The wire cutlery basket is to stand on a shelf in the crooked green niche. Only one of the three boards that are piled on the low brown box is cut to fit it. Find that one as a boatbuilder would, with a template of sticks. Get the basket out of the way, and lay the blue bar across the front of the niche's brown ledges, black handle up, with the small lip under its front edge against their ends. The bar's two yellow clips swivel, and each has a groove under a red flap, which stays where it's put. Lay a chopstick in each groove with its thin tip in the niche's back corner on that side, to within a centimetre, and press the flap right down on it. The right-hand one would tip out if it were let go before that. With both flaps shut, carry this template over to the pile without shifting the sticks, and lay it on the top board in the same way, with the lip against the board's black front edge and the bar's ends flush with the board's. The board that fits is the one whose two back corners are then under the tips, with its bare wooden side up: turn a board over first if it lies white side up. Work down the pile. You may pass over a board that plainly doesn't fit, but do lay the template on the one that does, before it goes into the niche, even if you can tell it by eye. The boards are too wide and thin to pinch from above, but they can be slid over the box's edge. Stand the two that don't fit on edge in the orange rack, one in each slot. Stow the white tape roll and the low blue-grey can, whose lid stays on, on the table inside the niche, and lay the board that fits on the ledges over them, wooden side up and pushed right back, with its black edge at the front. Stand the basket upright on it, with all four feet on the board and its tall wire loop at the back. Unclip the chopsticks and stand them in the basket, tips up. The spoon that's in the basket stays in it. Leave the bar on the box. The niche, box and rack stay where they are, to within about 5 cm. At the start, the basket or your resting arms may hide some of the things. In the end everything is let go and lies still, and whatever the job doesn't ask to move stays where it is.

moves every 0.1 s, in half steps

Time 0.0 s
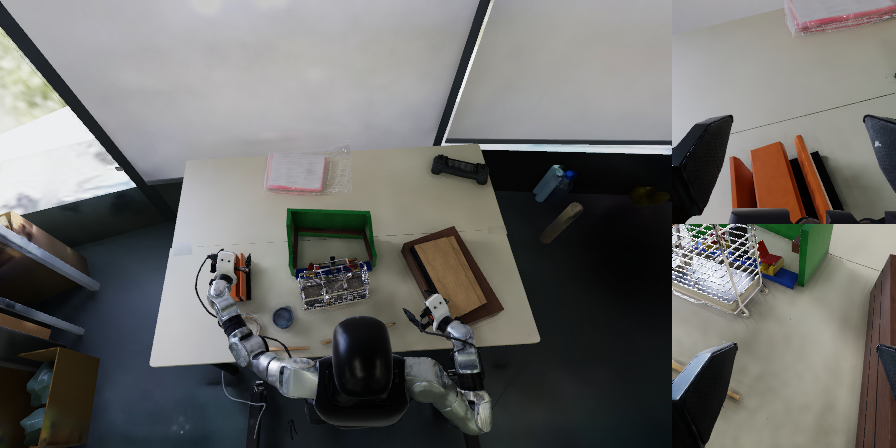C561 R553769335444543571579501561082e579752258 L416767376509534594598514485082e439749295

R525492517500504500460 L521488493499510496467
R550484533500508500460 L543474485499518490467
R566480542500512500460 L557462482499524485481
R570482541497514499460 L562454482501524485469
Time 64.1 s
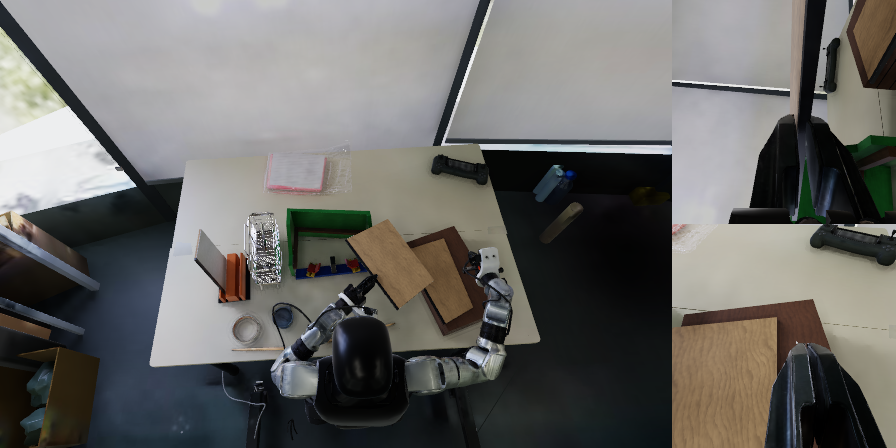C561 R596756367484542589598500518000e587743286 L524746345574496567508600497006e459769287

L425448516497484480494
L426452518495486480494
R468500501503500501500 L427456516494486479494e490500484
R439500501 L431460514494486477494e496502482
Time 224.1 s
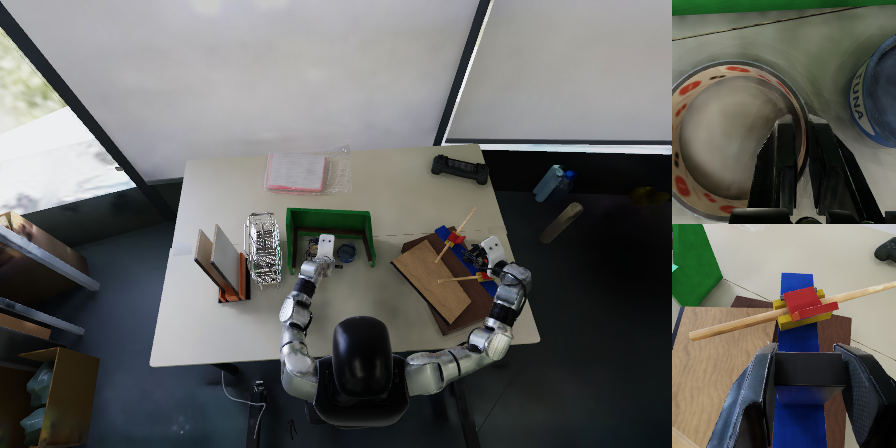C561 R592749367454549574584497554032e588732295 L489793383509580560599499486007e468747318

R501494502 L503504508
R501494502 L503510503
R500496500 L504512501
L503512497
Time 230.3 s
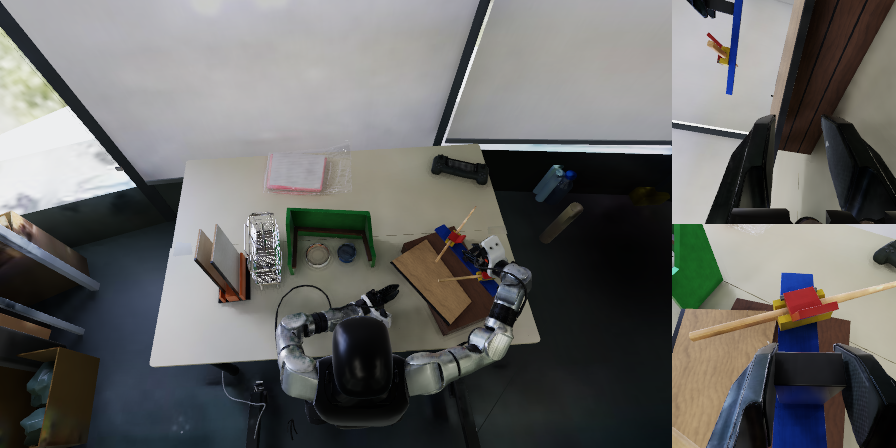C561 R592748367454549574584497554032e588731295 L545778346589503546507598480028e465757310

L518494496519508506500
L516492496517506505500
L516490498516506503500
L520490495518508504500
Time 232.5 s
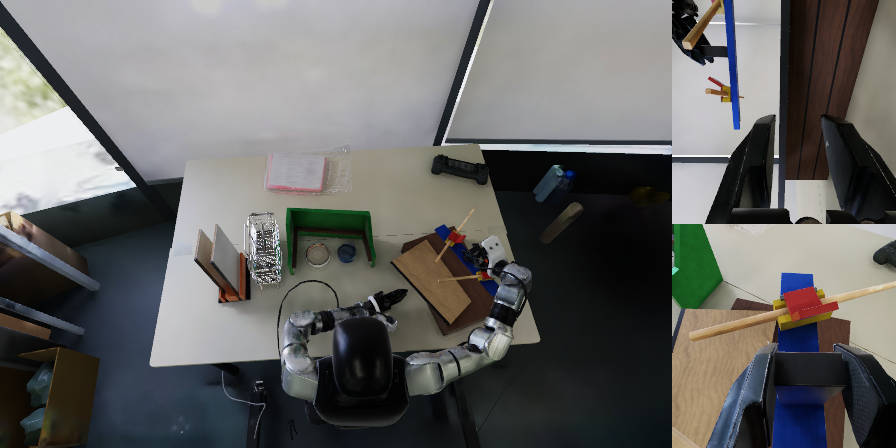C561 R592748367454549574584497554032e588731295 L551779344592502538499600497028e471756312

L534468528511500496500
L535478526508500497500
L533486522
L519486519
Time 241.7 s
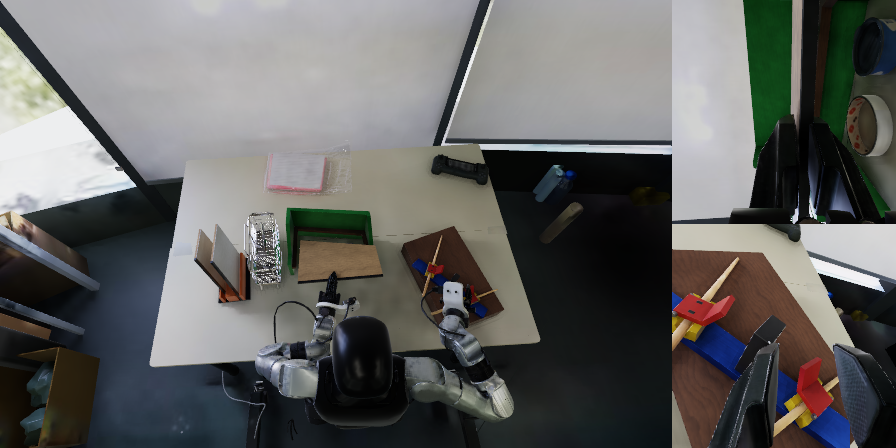C561 R586756341543537583587458474031e587741265 L495764355518507598500600493006e451762292

R513546472492546488500 L503480501509500501494
R511546473492546488500 L503482501509500501494
R509540478489530493500 L503482501510502499494
R507538478489530493500 L503482501508502499494
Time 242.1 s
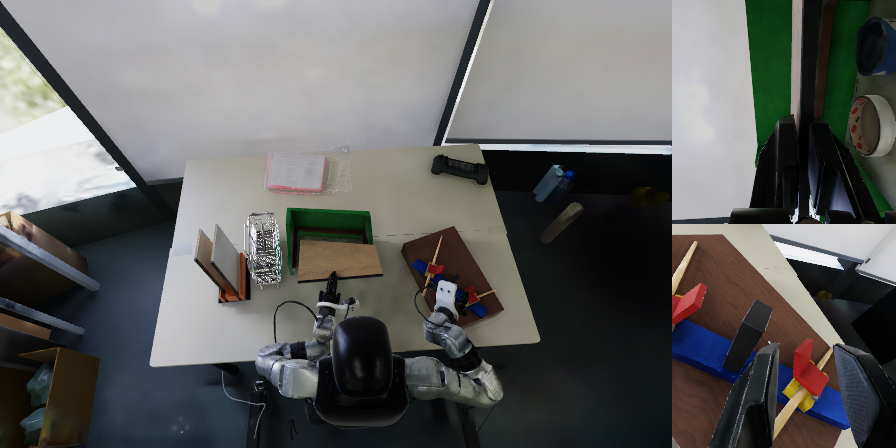C561 R587759340562533571576454454031e585749273 L495763355518506598500600494006e451763292

R509534478492536490500 L502484499508502499494
R505532483493526492500 L502484499506500500494
R512528479490530484500 L502482499508500499494
R520516480492536477500 L504482499508502499494
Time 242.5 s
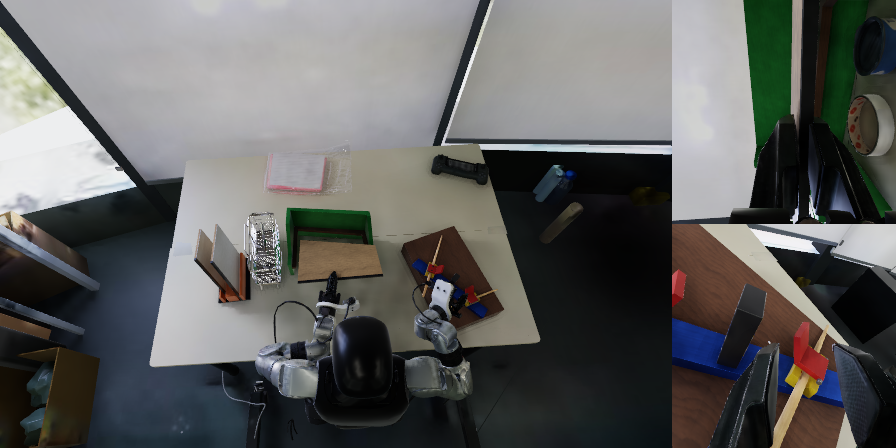C561 R587763339574531559566454441031e573762278 L495764355518507598499600493006e451763292

R510520481493528486500 L504482501508502499494
R514510485490514484500 L504482501508502499494
R499512492492502494500 L504482499508502499494
R495516493493500498500 L502482499508502499494
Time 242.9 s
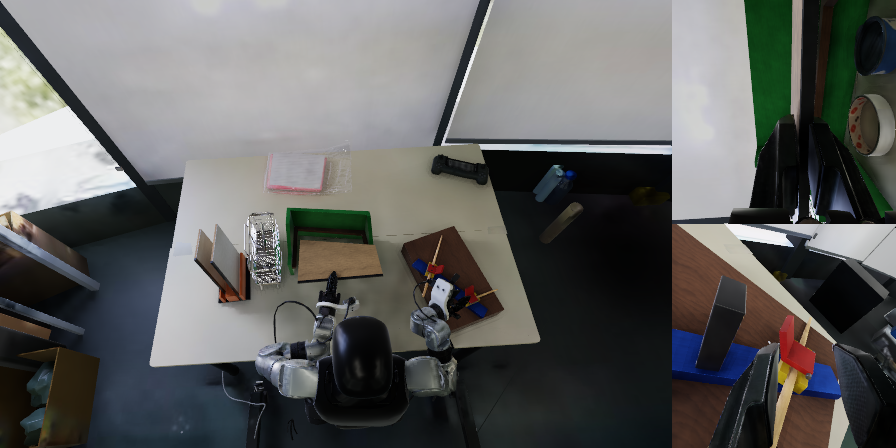C561 R589763337581527552558449436031e566766280 L495764355518507598499600493006e451763292

R494514496493500498500 L502482499508502499494
R494514496493498498500 L504482501508502499494
R494514496494498500500 L504484501508502497494
R492514494494498500500e486506497 L503484501508500499494
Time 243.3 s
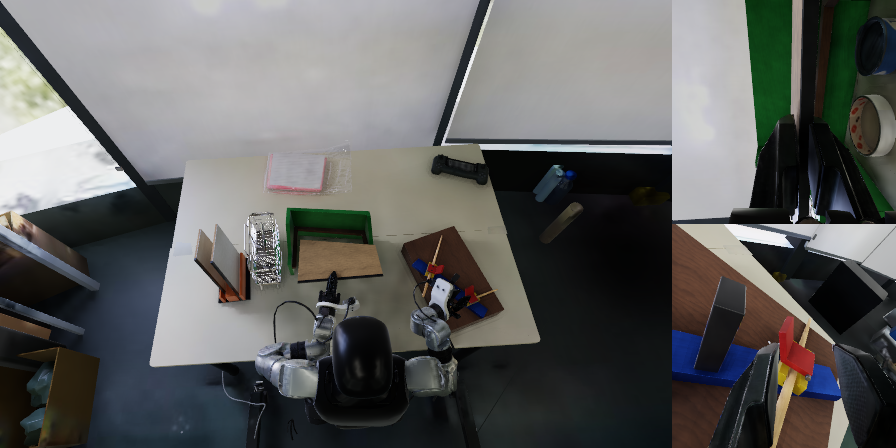C561 R590763337581527552558449436031e566766280 L495763355518506598499600494006e451763292

R492516494494500500500 L502484499508500499494
R495512493493500498500 L502484499508500499494
R494510496493500498500 L502482499508502499494
R494512496494498500500 L502484499508502499494
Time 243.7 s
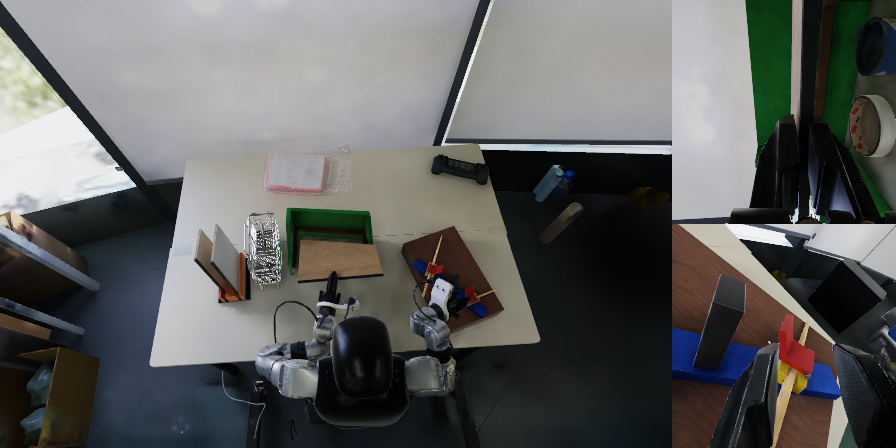C561 R590763337582527551557449436031e565767280 L495763356518506598499600494006e451763292

R492514496 L504484499508502499494
R492514494494498500500 L504484499506502498494
R492514494 L502484499506500498494
R492514494 L502484499506502500494
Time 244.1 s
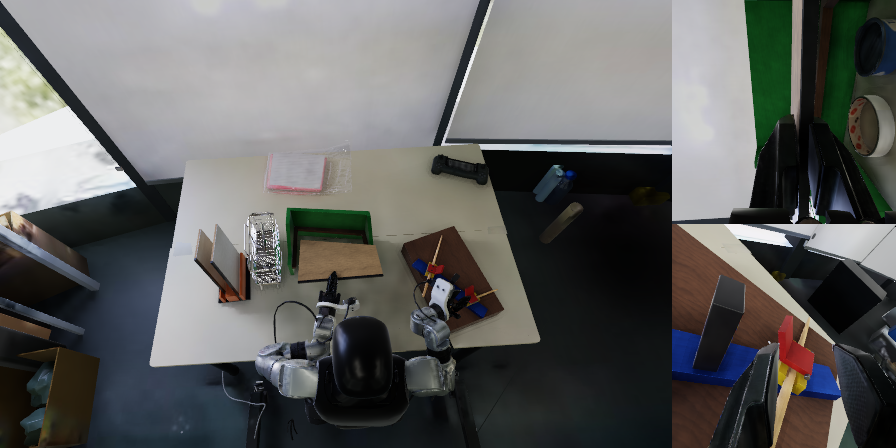C561 R590763337582527551557449436031e565767280 L495764355518507598500600493006e451763292

R492514494 L503482501508502499494
R492514494 L504482501508502499494
R492514494 L504482501508502499494
R492514494 L504482499508500499494
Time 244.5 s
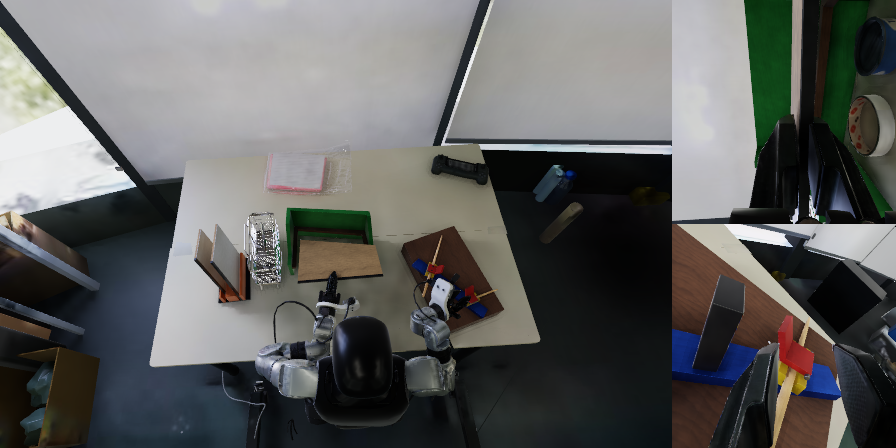C561 R590763337582527551557449436031e565767280 L495764355518507598499600493006e451763292

R492514494 L502482499508500499494
R492514494 L503482501508502499494
R494510496 L503482501508502499494
R497506499 L503482501508502499494
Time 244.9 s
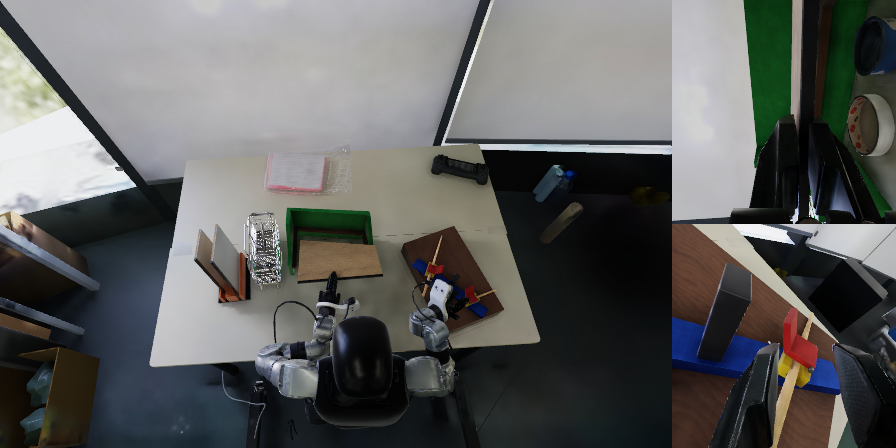C561 R589764337581528551558447437031e565767280 L495764355518507598499600493006e451763292

L503482501508502499494
L503482501508502499494
L503482501508500499494
L490486497512500498494
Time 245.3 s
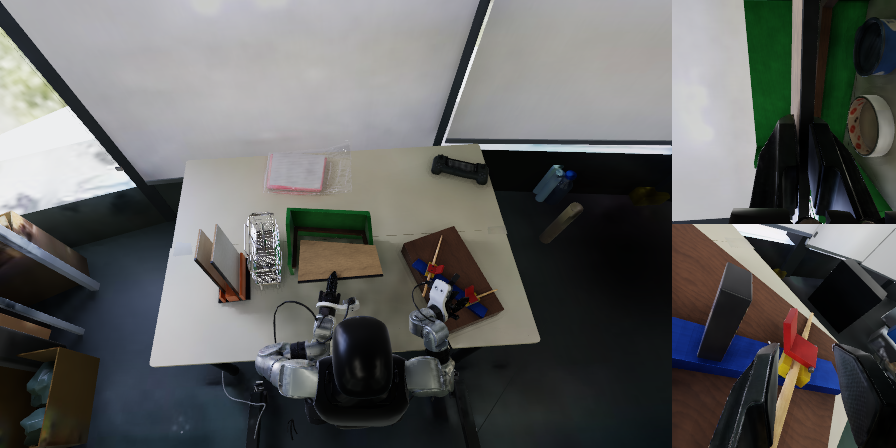C561 R589764337581528551557447438031e565767280 L495764355518506598499600494006e450762291

L478490493516500498494
L471494489518500498494
L473490489520502497494
L485486493516502496494
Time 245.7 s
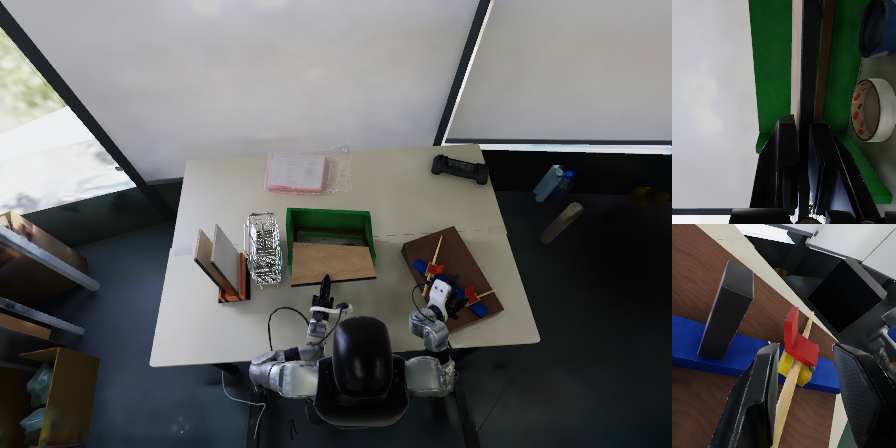C561 R589765337581528551557447438031e565767280 L489765353517500599500600500006e447762286

L496484499512502498494
L504498501509502497494
L502518499506500498494
L503530501
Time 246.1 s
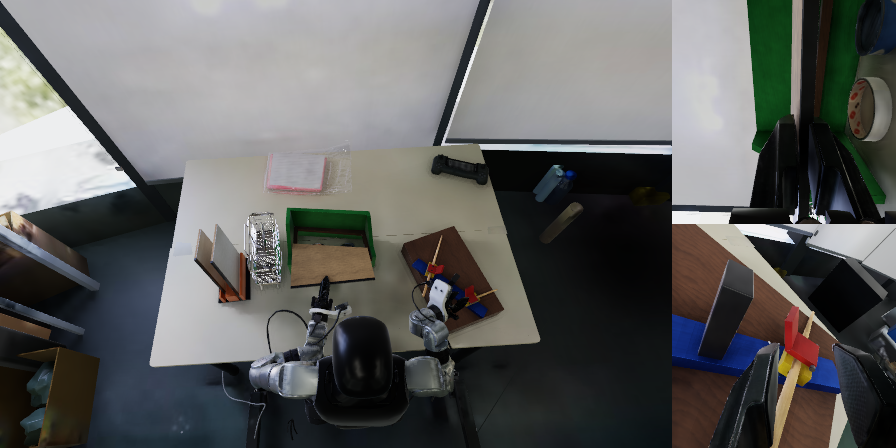C561 R589765337581528551558447438031e565767280 L489768353517499599501600501006e447763285

L503530503506502500494
L504516516506502500494
L503504527506502500494
L503494531506502500494
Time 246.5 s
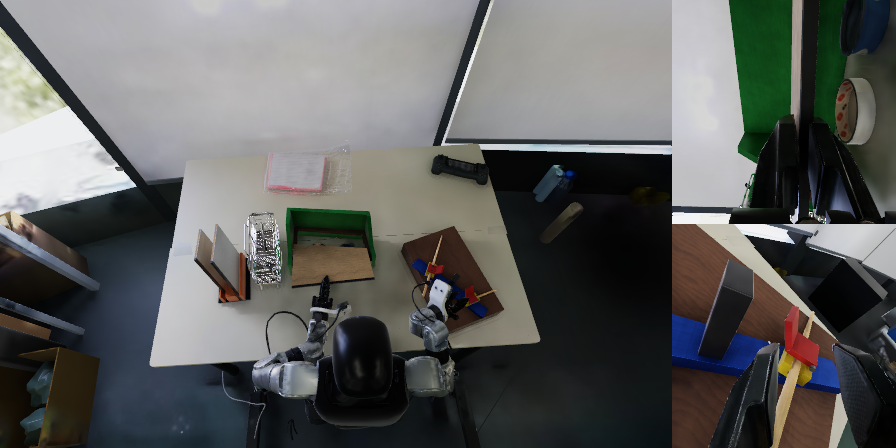C561 R589765337581528551558447438031e565767280 L489773356517499599501600501006e449764285

L501492527506502500494
L502492523506502500494
L505488520506502500494
L504488518506502500494
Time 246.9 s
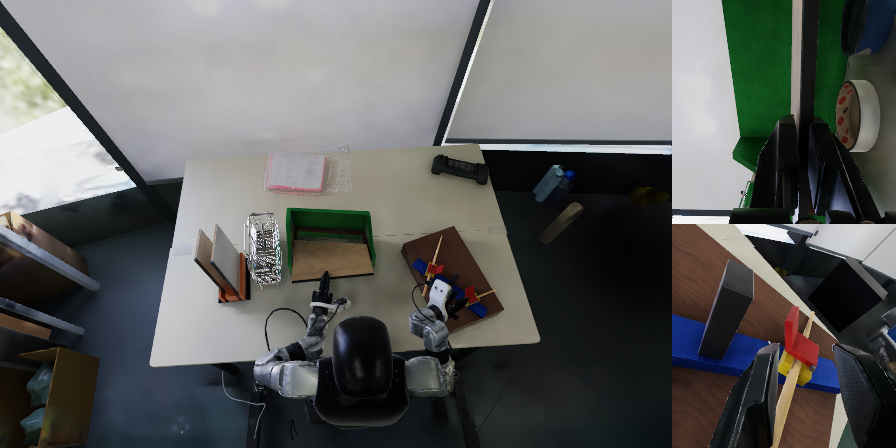C561 R589765337581528551558447438031e565767280 L489774360517499598500600501006e450764287

L504488518506502500494
L502488518506502500494
L505486513508502499494
L503484508508500499494
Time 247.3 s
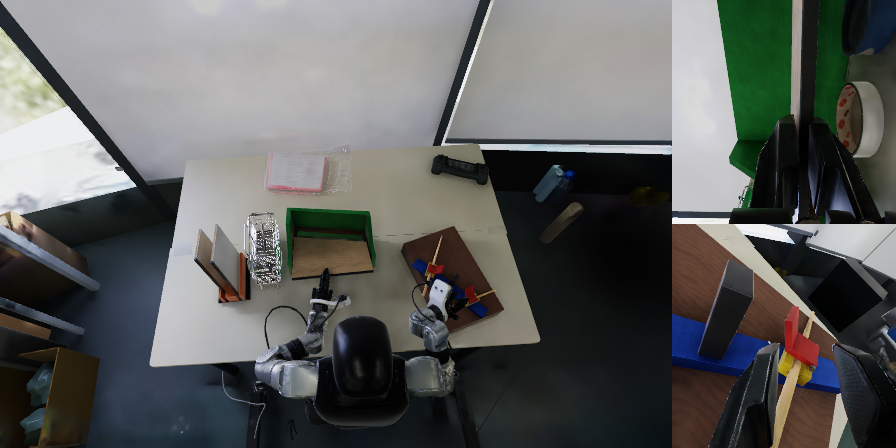C561 R589765337581528551558447438031e565767280 L489775363517499598500600501006e450764289

L503484503506502498494
L503482503506502500494
L503482503506502500494
L505482502508502499494
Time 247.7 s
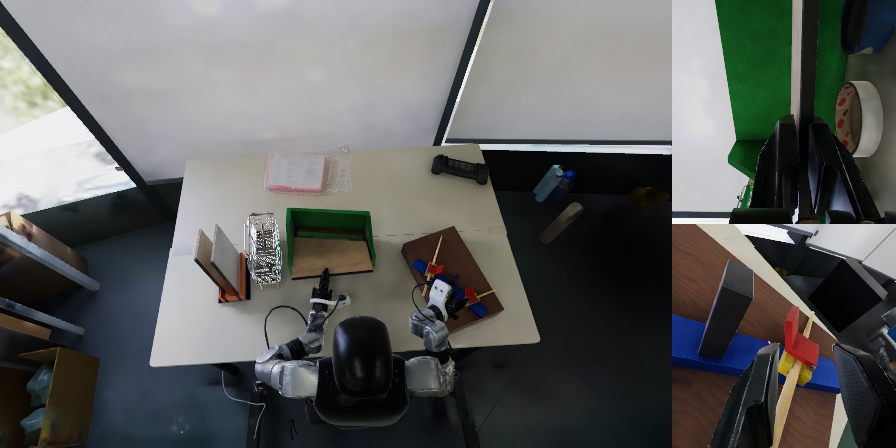C561 R589765337581528551558447438031e565767280 L488775363517499599500600501006e450764289

L507482502508502499494
L505482502508502499494
L504484501508502499494
L504482501508502499494
L504484501506502500494
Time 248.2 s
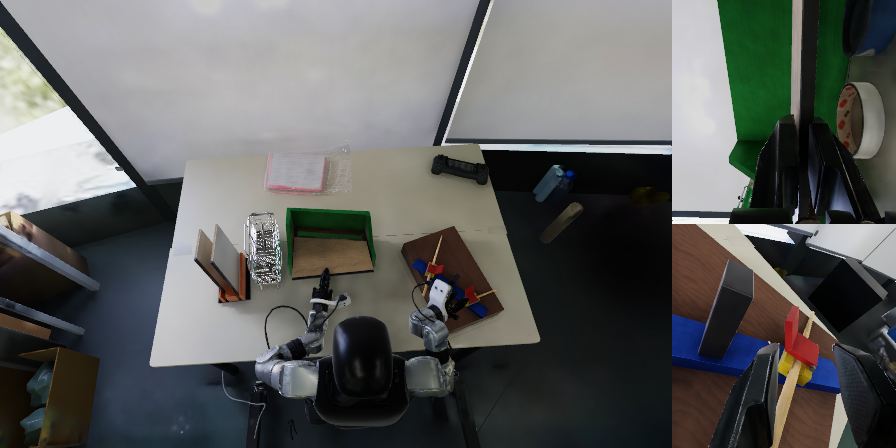C561 R589765337581528551558447438031e565767280 L489774363517499598501600501006e450764289

L503484501506502500494
L504484501506502500494
L504484501508502499494
L504484501508502499494
L504486518506502500494
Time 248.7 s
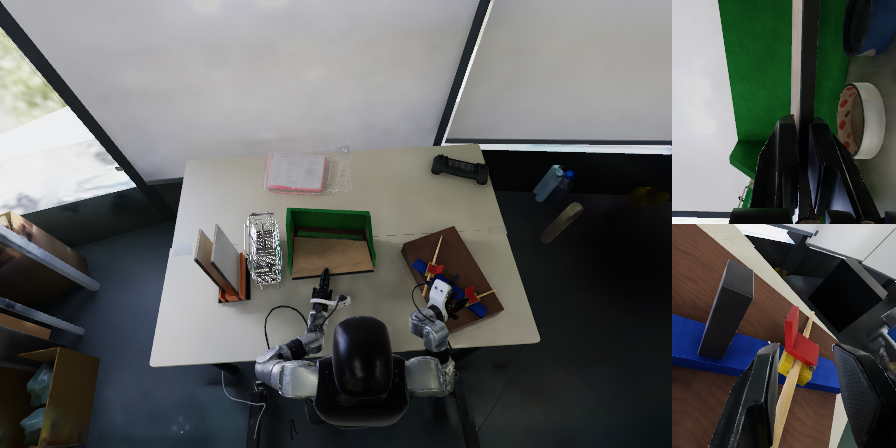C561 R589765337581528551558447438031e565767280 L489774363517499598501600501006e450764289

L502490535
L500490542
L501492538
L501490532506500500494
